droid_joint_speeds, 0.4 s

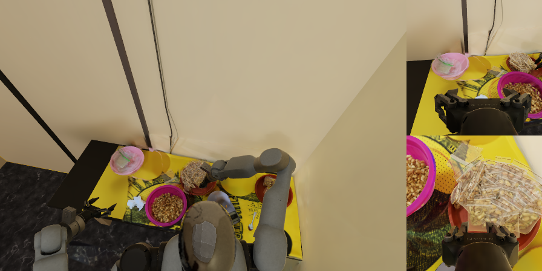R joints 39 73 -111 94 110 -24 0, 481 -12 58, 15 32 -93, 86 -52 -4, 39. L joints 143 -53 -113 -121 -53 36 51, 294 470 289, 74 -29 -60, -34 -94 3, 102. Camera -116 23 1304, 63 -4 -77, -3 -100 2

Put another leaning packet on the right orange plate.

[0.35, -0.20, -0.24, 0.11, -0.14, -0.39, -0.32, 1.00, 0.00, 0.00, 0.00, 0.00, 0.00, 0.00, 0.00, 0.00]
